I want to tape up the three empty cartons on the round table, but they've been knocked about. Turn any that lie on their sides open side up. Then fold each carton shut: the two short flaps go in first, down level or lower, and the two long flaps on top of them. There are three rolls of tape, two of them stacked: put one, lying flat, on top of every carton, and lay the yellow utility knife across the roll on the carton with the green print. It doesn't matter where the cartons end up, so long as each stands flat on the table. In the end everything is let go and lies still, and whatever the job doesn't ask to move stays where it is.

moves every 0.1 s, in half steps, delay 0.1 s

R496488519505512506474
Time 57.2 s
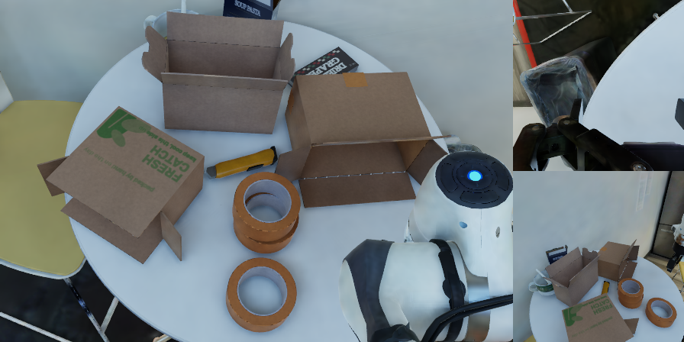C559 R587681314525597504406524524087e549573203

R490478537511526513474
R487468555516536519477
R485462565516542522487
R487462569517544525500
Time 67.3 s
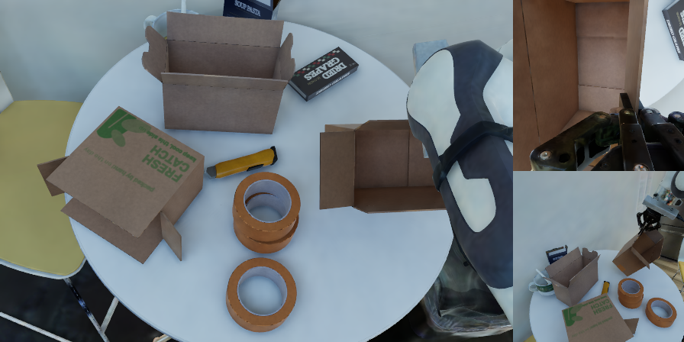C559 R584645360496593536488464592003e553572222

R503496411493490500497
R504496399491490499497
R502514420491490499497
R500532443490492497497
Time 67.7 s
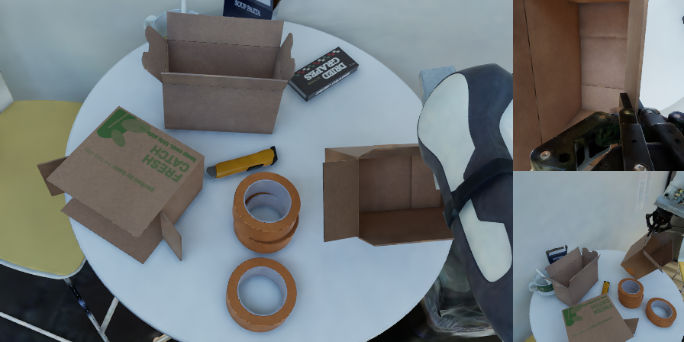C559 R584645350495594533486467593003e552572215

R498540476490494497497
R499540502491494499497
R496532526490496497497
R493526547488496496497
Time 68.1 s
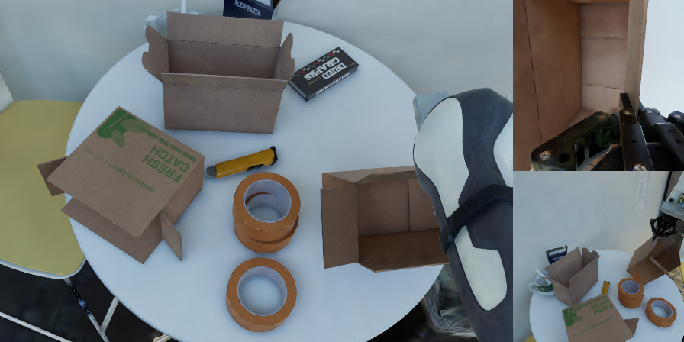C559 R583650344495596528484472594003e551572212

R490518575482498497497
R487522592474498496497
R490522585477500498497
R491528595475500497497
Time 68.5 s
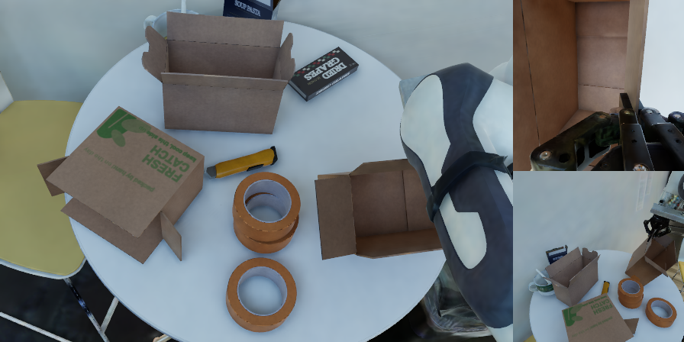C559 R581651351497597522481478596003e552572221

R490532599472502497497
R491528580475500497497
R490532585475500497497
R490534589475502497497
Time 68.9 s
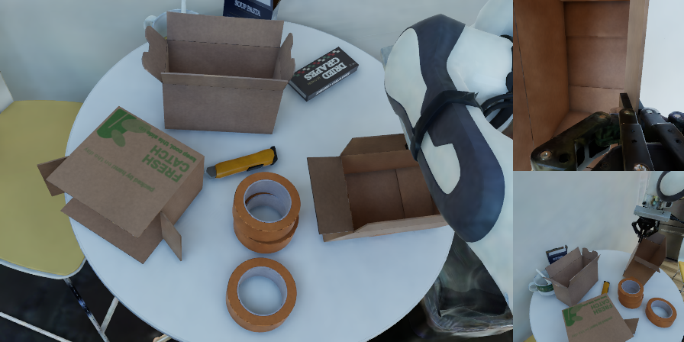C559 R580654361499599512481488597003e555575236

R490536589475502497497
R489538591476502495497
R489536591478502496497
R490534589480502497497
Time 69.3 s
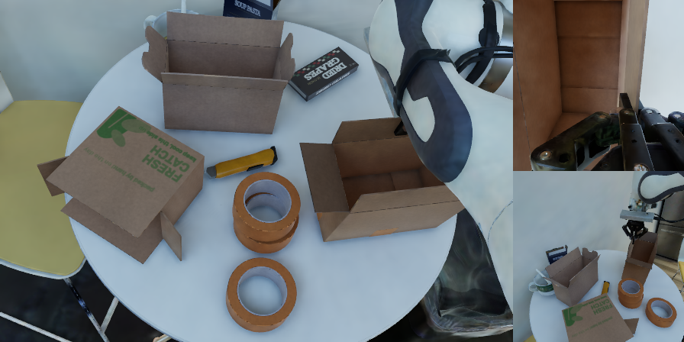C559 R578658370500600501481499598003e558580251

R493524571485502497533
R498514553491502499533
R500510534494502498531
R501506523496502499522
